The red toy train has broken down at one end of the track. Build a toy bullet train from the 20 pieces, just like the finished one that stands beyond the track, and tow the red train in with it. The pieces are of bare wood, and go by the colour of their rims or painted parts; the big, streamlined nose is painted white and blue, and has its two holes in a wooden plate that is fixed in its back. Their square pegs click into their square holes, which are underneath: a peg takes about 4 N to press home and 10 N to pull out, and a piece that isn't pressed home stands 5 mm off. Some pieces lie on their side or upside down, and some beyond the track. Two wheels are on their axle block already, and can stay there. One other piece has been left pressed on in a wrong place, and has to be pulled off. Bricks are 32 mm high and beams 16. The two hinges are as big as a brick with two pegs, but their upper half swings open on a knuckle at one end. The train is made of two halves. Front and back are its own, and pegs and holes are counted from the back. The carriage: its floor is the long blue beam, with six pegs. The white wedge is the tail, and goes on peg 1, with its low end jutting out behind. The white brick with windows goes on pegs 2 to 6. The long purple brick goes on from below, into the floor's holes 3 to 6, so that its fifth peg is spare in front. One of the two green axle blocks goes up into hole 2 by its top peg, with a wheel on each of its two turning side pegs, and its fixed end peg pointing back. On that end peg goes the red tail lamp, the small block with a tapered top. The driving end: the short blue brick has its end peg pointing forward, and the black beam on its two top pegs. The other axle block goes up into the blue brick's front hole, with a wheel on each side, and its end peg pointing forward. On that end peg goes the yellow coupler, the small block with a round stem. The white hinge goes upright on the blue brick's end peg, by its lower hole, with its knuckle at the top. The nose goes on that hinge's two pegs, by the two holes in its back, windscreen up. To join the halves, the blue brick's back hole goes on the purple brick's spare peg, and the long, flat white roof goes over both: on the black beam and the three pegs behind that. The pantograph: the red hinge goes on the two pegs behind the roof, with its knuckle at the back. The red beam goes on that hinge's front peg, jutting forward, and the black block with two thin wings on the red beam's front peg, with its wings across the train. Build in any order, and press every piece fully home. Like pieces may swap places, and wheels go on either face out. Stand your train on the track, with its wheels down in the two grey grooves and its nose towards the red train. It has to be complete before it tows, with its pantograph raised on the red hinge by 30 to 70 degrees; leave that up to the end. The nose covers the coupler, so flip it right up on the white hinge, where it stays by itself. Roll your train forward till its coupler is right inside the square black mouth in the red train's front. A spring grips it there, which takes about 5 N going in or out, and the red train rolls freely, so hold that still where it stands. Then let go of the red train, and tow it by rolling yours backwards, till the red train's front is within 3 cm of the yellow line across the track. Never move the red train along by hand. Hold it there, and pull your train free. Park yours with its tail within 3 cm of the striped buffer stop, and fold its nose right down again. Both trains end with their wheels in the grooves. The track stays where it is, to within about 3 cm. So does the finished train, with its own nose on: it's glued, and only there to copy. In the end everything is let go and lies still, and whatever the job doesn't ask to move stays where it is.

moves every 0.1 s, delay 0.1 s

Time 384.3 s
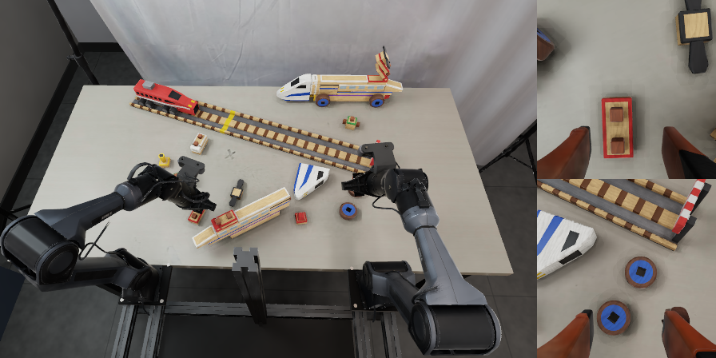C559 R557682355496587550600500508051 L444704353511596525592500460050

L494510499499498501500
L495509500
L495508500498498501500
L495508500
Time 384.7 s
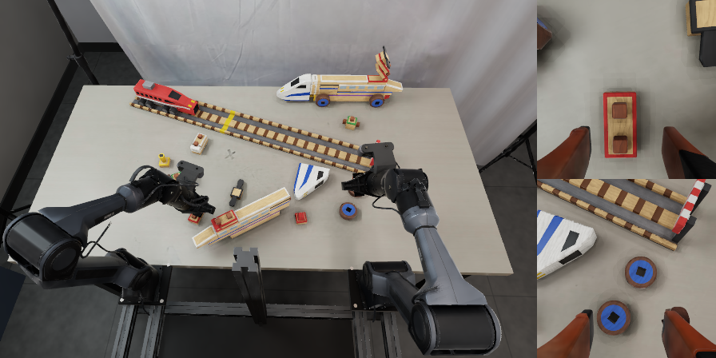C559 R557682355496587550600500508051 L442707352510597524592500461050

L495508499
L496506500
L497503501
L498501502
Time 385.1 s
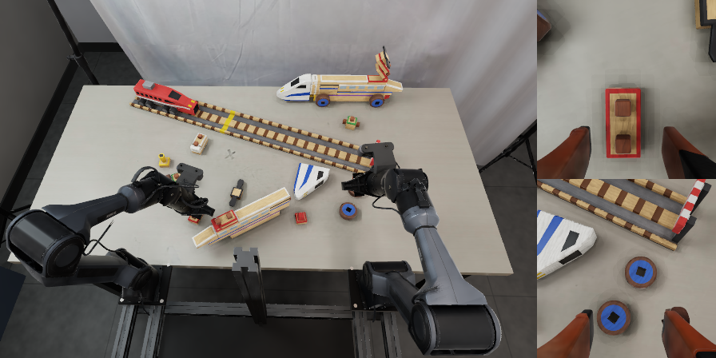C559 R557682355496587550600500508051 L442709352509597523593500462050

L498501501
L498501501
L498501501
hold
hold
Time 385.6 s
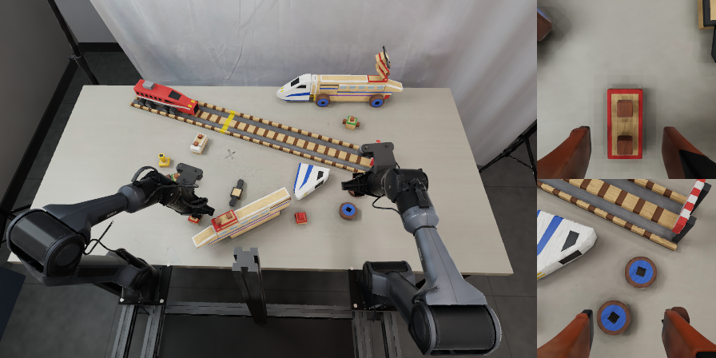C559 R557682355496587550600500508051 L441710352509597523593500463050

hold
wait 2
L501508503
L501514505
L501517506
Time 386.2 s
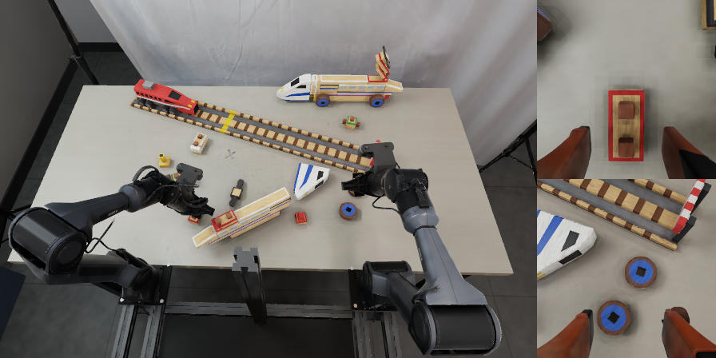C559 R557682355496587550600500508051 L441711353509597523593500463050

L501515505
L501512504
L501509503
L501508503
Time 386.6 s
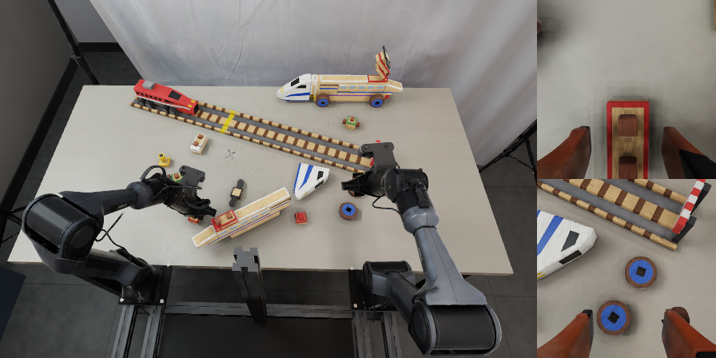C559 R557682355496587550600500508051 L441716354509597523593500463050

L501508503
L501508503
L501507502
L500505501
